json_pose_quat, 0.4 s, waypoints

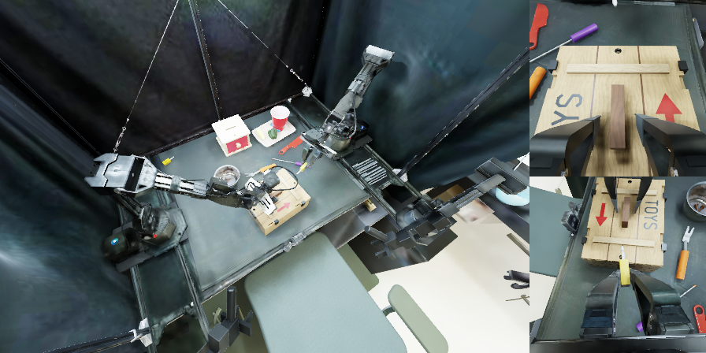R -113 -155 171, -20 67 -71, 97 23 -5, 11. L -139 7 108, 7 -71 -70, -100 -9 0, 36. Camera -434 216 837, 45 -26 -85, -50 -87 0
{"right": {"position": [-0.113, -0.155, 0.171], "rotation": [0.311, -0.582, -0.719, -0.217], "gripper": 0.011}, "left": {"position": [-0.139, 0.007, 0.108], "rotation": [0.259, 0.682, -0.622, 0.286], "gripper": 0.036}}

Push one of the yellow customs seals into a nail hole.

{"right": {"position": [-0.116, -0.150, 0.172], "rotation": [0.295, -0.701, -0.634, -0.142], "gripper": 0.000}, "left": {"position": [-0.140, 0.008, 0.108], "rotation": [0.259, 0.682, -0.621, 0.286], "gripper": 0.040}}
